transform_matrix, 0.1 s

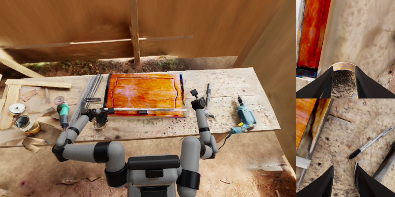R 519 -374 86, 44 -2 -90, 30 -94 17, 36. L 429 318 87, 7 -28 -96, -98 -18 -2, 34. Camera -109 20 1234, 52 -2 -85, -5 -100 -1
right matrix: 0.847 0.300 0.439 0.519 0.343 -0.939 -0.020 -0.374 0.406 0.167 -0.898 0.086; gripper: 0.036
left matrix: 0.168 -0.983 0.074 0.429 -0.943 -0.183 -0.278 0.318 0.287 -0.023 -0.958 0.087; gripper: 0.034

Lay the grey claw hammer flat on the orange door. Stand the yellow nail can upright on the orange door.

right matrix: 0.868 0.150 0.473 0.519 0.192 -0.981 -0.041 -0.397 0.458 0.126 -0.880 0.083; gripper: 0.039
left matrix: 0.209 -0.974 0.087 0.409 -0.919 -0.226 -0.324 0.338 0.336 -0.012 -0.942 0.089; gripper: 0.035
